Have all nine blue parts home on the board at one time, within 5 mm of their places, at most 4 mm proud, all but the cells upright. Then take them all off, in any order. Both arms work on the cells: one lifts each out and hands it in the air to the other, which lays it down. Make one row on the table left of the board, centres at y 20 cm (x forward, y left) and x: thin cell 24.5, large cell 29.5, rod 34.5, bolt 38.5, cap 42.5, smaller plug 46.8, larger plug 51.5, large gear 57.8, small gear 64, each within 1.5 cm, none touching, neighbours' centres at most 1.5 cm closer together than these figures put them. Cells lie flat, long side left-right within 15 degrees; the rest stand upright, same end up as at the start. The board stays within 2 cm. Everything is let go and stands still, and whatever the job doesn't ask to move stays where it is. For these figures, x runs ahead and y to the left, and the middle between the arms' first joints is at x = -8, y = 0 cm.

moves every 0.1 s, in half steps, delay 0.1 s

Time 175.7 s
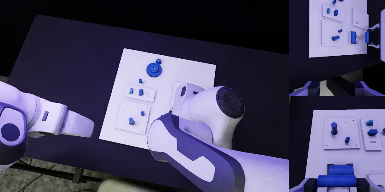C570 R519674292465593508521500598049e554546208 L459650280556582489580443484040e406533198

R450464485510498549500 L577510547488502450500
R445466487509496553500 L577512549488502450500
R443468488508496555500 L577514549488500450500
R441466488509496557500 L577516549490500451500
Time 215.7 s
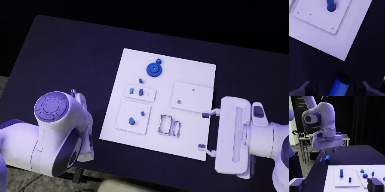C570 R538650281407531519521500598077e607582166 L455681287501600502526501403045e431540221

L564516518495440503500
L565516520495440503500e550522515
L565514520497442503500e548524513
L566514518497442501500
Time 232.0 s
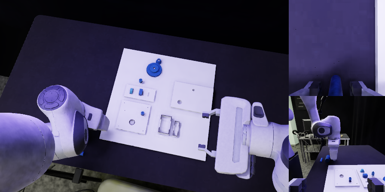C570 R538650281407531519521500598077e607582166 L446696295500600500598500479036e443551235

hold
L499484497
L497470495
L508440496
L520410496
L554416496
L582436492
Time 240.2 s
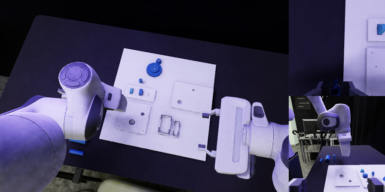C570 R538650281407531519521500598077e607582166 L459684309498600506598503483012e446549229

L441500473499508496490
L462518474500506494490
L475534473500506494490
L482532476499506497490
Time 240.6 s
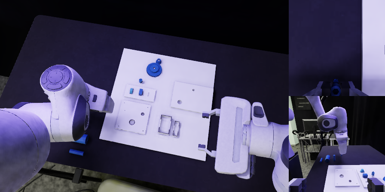C570 R538650281407531519521500598077e607582166 L450685308499600507598503482012e443549231

L486534483498506499490
L492530487
L497526491
L497522495
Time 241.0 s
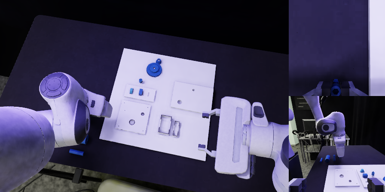C570 R538650281407531519521500598077e607582166 L448692306500600506598501482012e443551235

L498518499
L499514502
L499514502
L499508502
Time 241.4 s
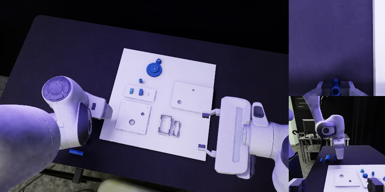C570 R538650281407531519521500598077e607582166 L448695305500600506598501482012e444553237

hold
hold
L499494502
L500494500
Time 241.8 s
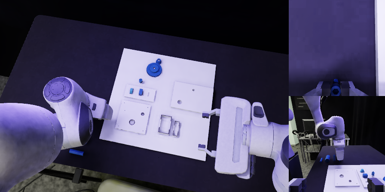C570 R538650281407531519521500598077e607582166 L448697305500600506598501481012e445554239

L500494500
L501494498
L501496498
L501498498
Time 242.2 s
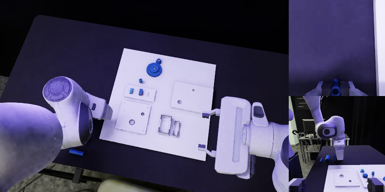C570 R538650281407531519521500598077e607582166 L448697306500600506598501480012e445554239

L501500498
hold
L501502498
L501504498
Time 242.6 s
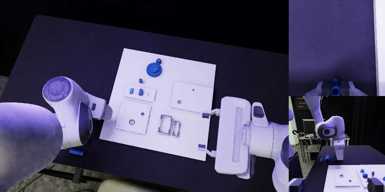C570 R538650281407531519521500598077e607582166 L448697306500600506598501480012e444554239

L501504498
hold
hold
hold
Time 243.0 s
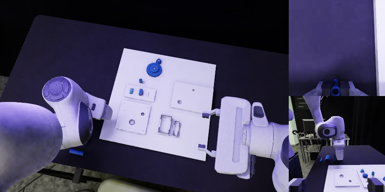C570 R538650281407531519521500598077e607582166 L448697306501600506598501480012e444554239

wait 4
L501500498
L500500500
L500500500500500500521
L500500500500500500521
L500500500500500500520
hold
hold
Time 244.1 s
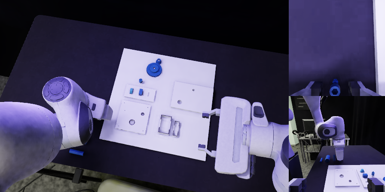C570 R538650281407531519521500598077e607582166 L448697305501600506598501480033e444554239

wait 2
L499486497
L497474495
L501444498
L507414498
L537418509
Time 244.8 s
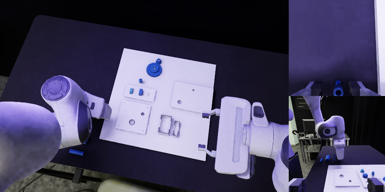C570 R538650281407531519521500598077e607582166 L447695307500600507598502479033e444554238

L562434515494498498500
L578458520492498498500
L582480532493498502500
L581492542492498504500
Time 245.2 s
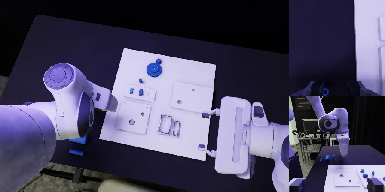C570 R538650281407531519521500598077e607582166 L455686311503600507598499479033e444550233

L577500549494498506500
L575508555493498508500
L576512557495498509500
L576512557495498511500
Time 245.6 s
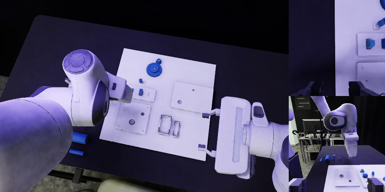C570 R538650281407531519521500598077e607582166 L467684317505600505598497479033e448553234

L579512556495498511500
L581510557495498509500
L579508556495498509500
L579506556495498509500
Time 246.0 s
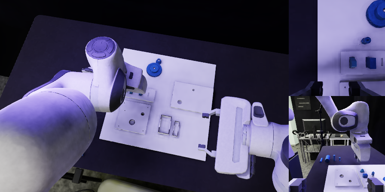C570 R538650281407531519521500598077e607582166 L479684326504600503598496479033e454560237

L580506558495498509500
L571506554497498510500
L561520546497498510500
L548532540497496510500
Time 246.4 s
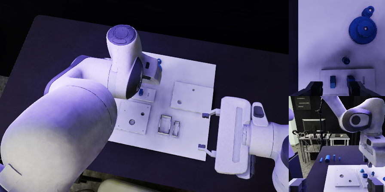C570 R538650281407531519521500598077e607582166 L491685333504600501598496478033e459567240

L531532528497496510500
L517532520497496510500
L506528514497496510500
L501526509498496508500
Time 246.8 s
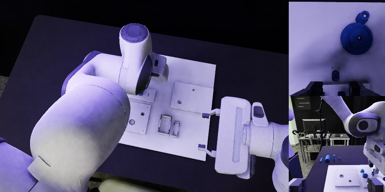C570 R538650281407531519521500598077e607582166 L496689337503600501598497478033e462573243

L501524504498496506500
L501520503498496506500
L503518503498496506500
L503516505501496504500
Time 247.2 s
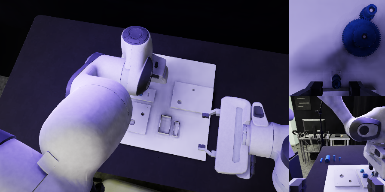C570 R538650281407531519521500598077e607582166 L496693337502600500598498478033e463576245

L503516505
L503516505
L504512508
L504508508
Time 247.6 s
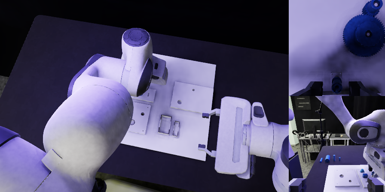C570 R538650281407531519521500598077e607582166 L496696337502600499598498478033e463577245

L504504508
L505500506
L505500506
L505500506
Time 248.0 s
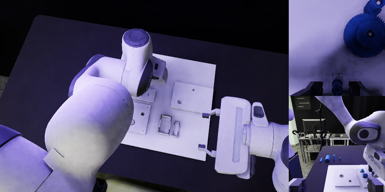C570 R538650281407531519521500598077e607582166 L496696337501600500598499478033e463578246

L503500505
hold
hold
hold
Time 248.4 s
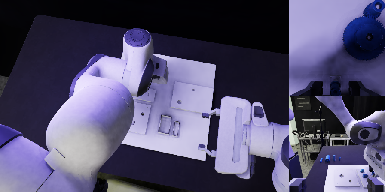C570 R538650281407531519521500598077e607582166 L496696337501600500598499480033e463578246

L500500500499502502467
L500498500499502502467
L501498498499500502483
L501498498500500500488
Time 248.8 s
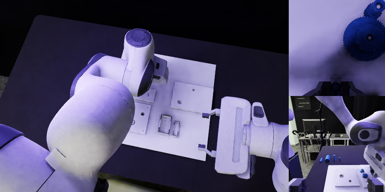C570 R538650281407531519521500598077e607582166 L496697338500600501598500480012e463579246

L501498498498500499488
L501498498498500499488
L501502498
L501504498
L501504498
L501504498
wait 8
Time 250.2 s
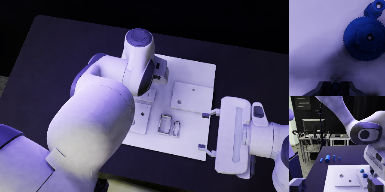C570 R538650281407531519521500598077e607582166 L496697338500600500598500480012e463579246

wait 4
L499498497
L497490495
L495482494
L496474492
L495456494
L494438494
L468438482
L441440469
L423450457
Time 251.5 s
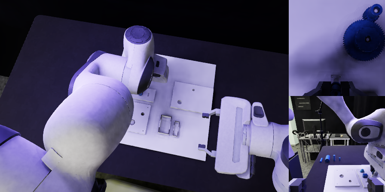C570 R538650281407531519521500598077e607582166 L496694338500600500598500481012e462577246

L406458446
L399464439
L398468437
L397468434505504497490
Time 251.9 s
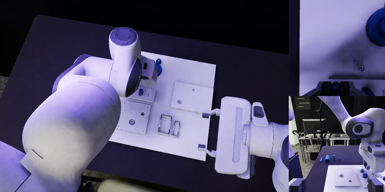C570 R538650281407531519521500598077e607582166 L484693334499600498598501481012e459571244

L399468435505504497490
L399468435504502495490
L401468436504502495490
L400468437504502495490
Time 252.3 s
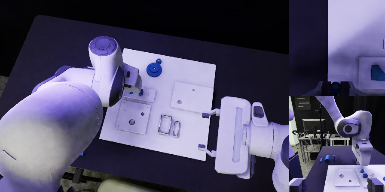C570 R538650281407531519521500598077e607582166 L471693327497600499598502481012e455565242

L402468438504502495490
L410482440504502495490
L423494445504502493490
L438502451504502493490
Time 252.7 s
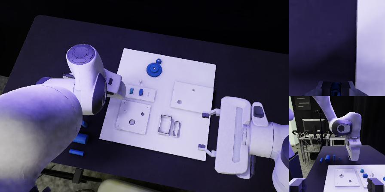C570 R538650281407531519521500598077e607582166 L457694321497600498598502481012e451560241

L456500461504502495490
L475502471504502495490
L488502479506502495490
L494502486506504495490
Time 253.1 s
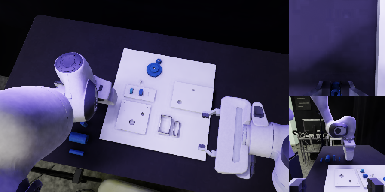C570 R538650281407531519521500598077e607582166 L451697317498600498598501481012e448560243

L493506487506504495490
L490508491505502497490
L488510492504502499490
L487512494506502500490
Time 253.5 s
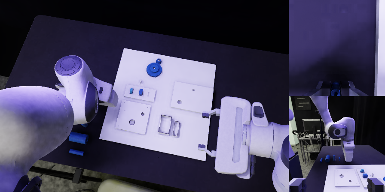C570 R538650281407531519521500598077e607582166 L452699316500600498598500481012e448561244

L489506496506502500490
L490500497506502500490
L492494500506502500490
L492494500504502499490
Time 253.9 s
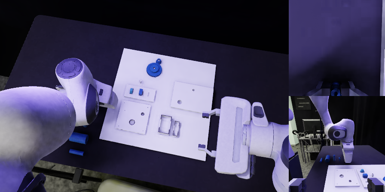C570 R538650281407531519521500598077e607582166 L451701316499600498598500481012e448562244

L492494500504502499490
L492494500504502499490
L492494498
L493496496
L494498494
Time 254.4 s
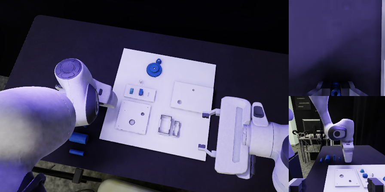C570 R538650281407531519521500598077e607582166 L451701316500600499598500480012e448562244

L495498494
L499500496
L499500496
L499502496
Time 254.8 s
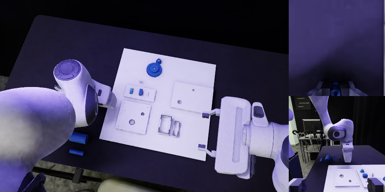C570 R538650281407531519521500598077e607582166 L450701316499600500598501480012e448562244

L499502496
L501502496
L501502496
L501502496
L501502496
L501502496
L501502496
L501502496
L501500498
L500498500
L500498500500500500522
L500498500500500500522
L500498500500500500521
hold
L503496503
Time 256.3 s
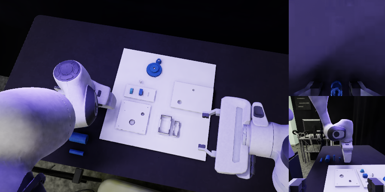C570 R538650281407531519521500598077e607582166 L450701315499600500598501480034e448562244

L503496505
L503496505
L501484503
L501472498
L504438499
L505408497
L533412502498502499488
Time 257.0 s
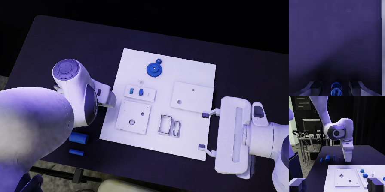C570 R538650281407531519521500598077e607582166 L450699317500600501598500480034e448560243

L560430502496500499488
L580454504
L588478513494498505505
L592492522496496507500
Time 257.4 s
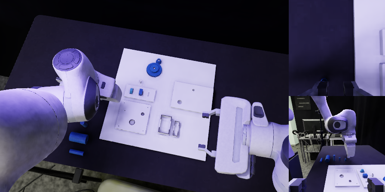C570 R538650281407531519521500598077e607582166 L458688319503600502598497478019e447555238

L590500532496496507500
L589508538497498510500
L582514540497498510500
L572518537496498511500
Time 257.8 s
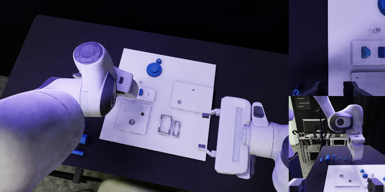C570 R538650281407531519521500598077e607582166 L472686321505600501598496479019e451557237

L557518532497498510500
L548518528497498510500
L539516523497498510500
L534516519497498510500
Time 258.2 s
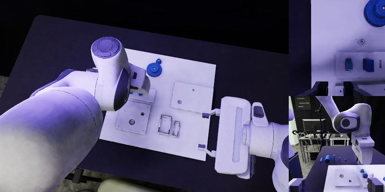C570 R538650281407531519521500598077e607582166 L481687325504600501598496478019e455561238

L531514516497498510500
L527514513499498510500
L524512512499498510500
L519516508497498510500
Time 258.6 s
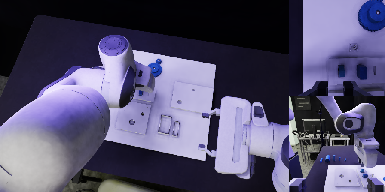C570 R538650281407531519521500598077e607582166 L485688327504600501598496478019e457564239

L515522507497498510500
L511524505497496510500
L509522505497496510500
L506516506498496508500
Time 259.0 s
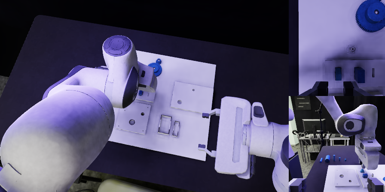C570 R538650281407531519521500598077e607582166 L486689327503600501598497478019e458565240

L506512506498498508500
L506508506498498508500
L506508506498498508500
L505508506500498506500
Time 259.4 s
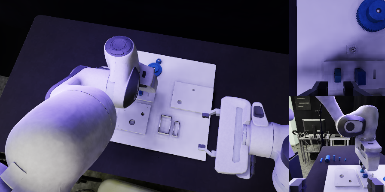C570 R538650281407531519521500598077e607582166 L487690327503600500598498479019e458566240

L503506505
L499504502
hold
L498498499
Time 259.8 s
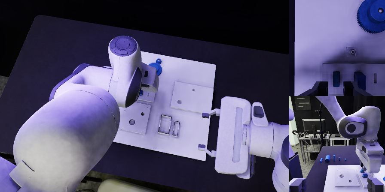C570 R538650281407531519521500598077e607582166 L487692328500600500598500480019e459568240

L499496497
L499496497
L499496497
L499498497
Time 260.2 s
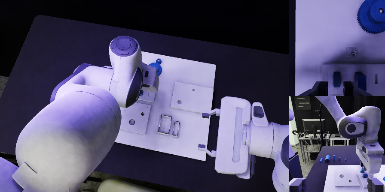C570 R538650281407531519521500598077e607582166 L487691328500600501598500480019e460568240

L499498497
L499498497
L499498497
L499498497
L499498497
L499498497
L499498497
L499498497
L499498497
L499498497
L499498497
L499508497
L499516497
L499520497
L501524498
L502528501
L503532503
L503534505
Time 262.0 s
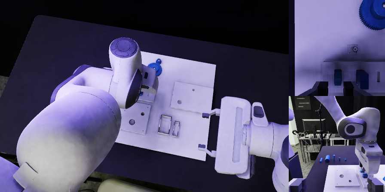C570 R538650281407531519521500598077e607582166 L487693327499600500598501480019e460568240

L503530509
L503526511
L504520514
L506518514
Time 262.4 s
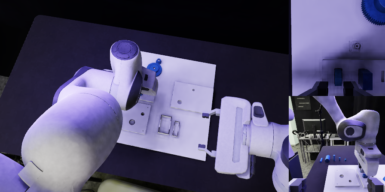C570 R538650281407531519521500598077e607582166 L486695326498600499598501479019e461569240

L506516514
L506516514
L507516513
L505512510
